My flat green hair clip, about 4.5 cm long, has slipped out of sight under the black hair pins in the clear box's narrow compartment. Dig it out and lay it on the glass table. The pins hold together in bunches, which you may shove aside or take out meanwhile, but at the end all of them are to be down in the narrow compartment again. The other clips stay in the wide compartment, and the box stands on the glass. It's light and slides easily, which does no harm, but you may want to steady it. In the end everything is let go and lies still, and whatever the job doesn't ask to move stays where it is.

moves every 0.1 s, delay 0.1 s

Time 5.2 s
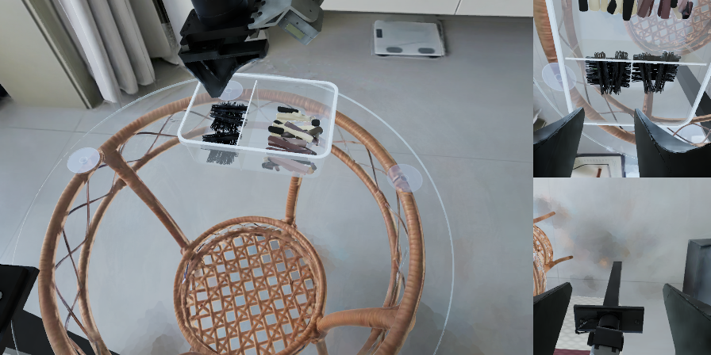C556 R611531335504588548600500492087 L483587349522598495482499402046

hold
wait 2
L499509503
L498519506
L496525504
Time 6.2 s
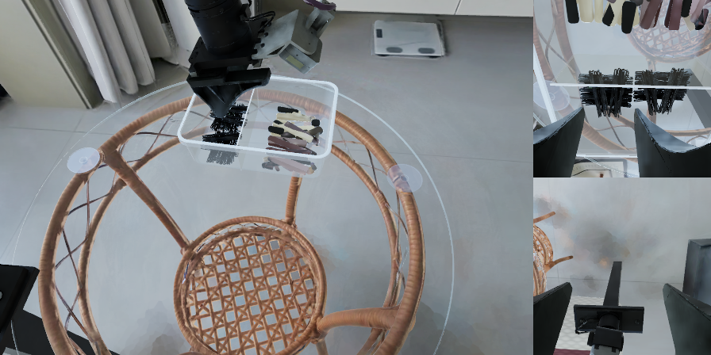C556 R611531335504588548600500492087 L483597349522597495481499402046

L498507502
L498507502
L498508501500500501500
L498509500
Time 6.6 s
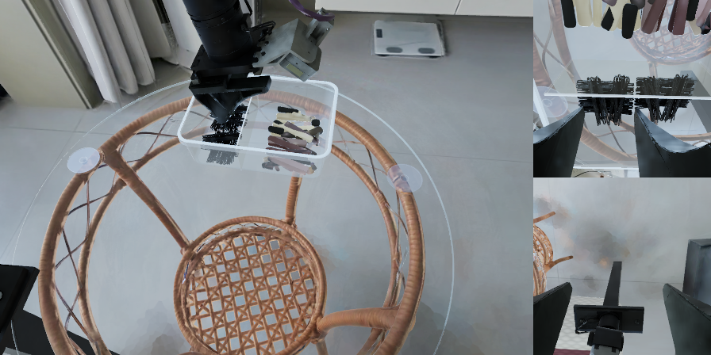C556 R611531335504588548600500492087 L483599349522597495480499402046

L499509501
L498507501
L499504501
L498502502
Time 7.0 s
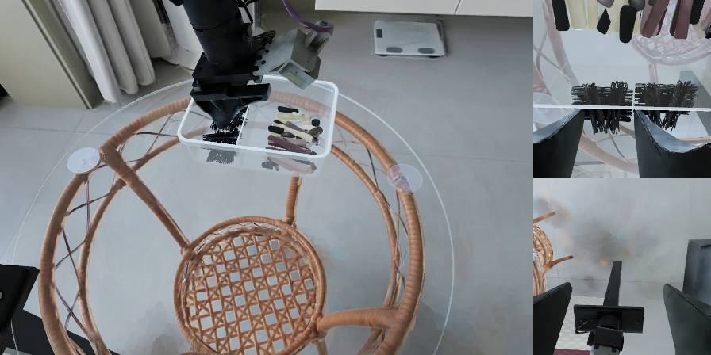C556 R611531335504588548600500492087 L483602349521598494480498402046

L499500502
L499500502
L499500502
L499500502
L499500502
L499500502
L499500502
hold
L500500501500500500460
L500500501500500500460
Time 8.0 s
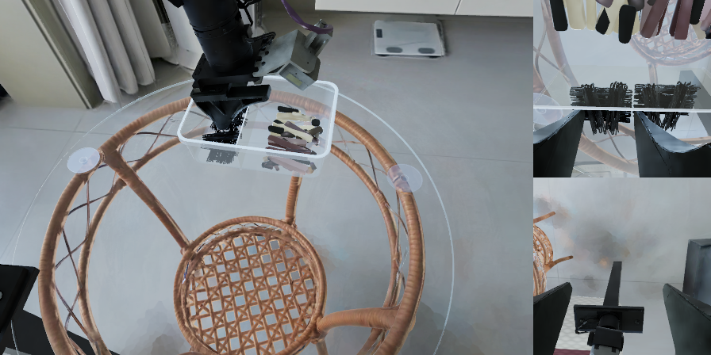C556 R611531335504588548600500492087 L483602349521598494480498402037

L500500501500500500473
L500500501500500500480
L500499500500500500480
L501499500500500500480
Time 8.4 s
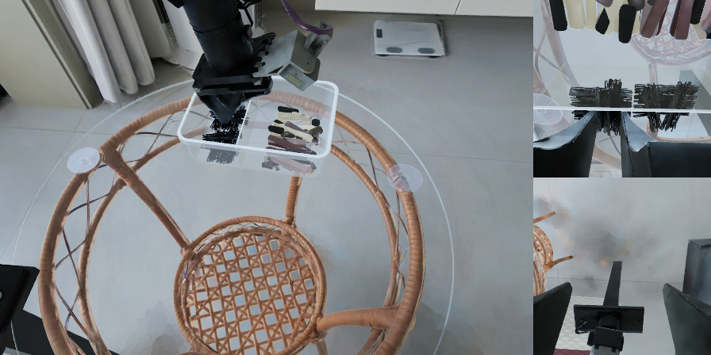C556 R611531335504588548600500492087 L483602349521598494480498402020

L504485501502501498490
L508471502503501496490
L504470493503501497490
L500471484502501497490
L498475474502501497490
L496476468503500496490
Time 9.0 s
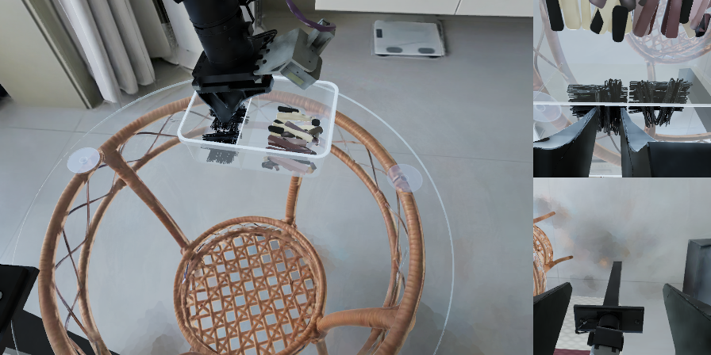C556 R611531335504588548600500492087 L483600346520598493479498402020

L496484471503499496490
L497491477503498496490
L496500488501497498490
L494505495500497500490
